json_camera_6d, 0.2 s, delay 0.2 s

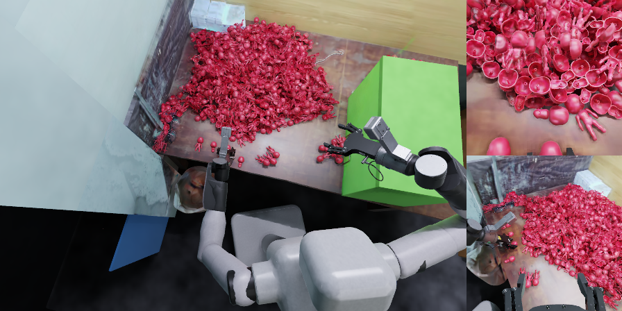R 320 -60 772, -60 -38 70, 64 -75 14, 70. L -32 -35 1251, 8 -34 94, 99 13 -4, 46. Camera 1221, 0 -26 -97
{"right": {"position": [0.320, -0.060, 0.772], "rotation": [-0.478, -0.536, -0.696, 0.642, -0.754, 0.139], "gripper": 0.070}, "left": {"position": [-0.032, -0.035, 1.251], "rotation": [0.111, -0.931, -0.348, 0.990, 0.132, -0.039], "gripper": 0.046}}

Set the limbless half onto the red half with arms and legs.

{"right": {"position": [0.320, -0.060, 0.772], "rotation": [-0.477, -0.536, -0.697, 0.643, -0.753, 0.139], "gripper": 0.070}, "left": {"position": [-0.030, -0.035, 1.257], "rotation": [0.118, -0.933, -0.340, 0.989, 0.141, -0.043], "gripper": 0.046}}
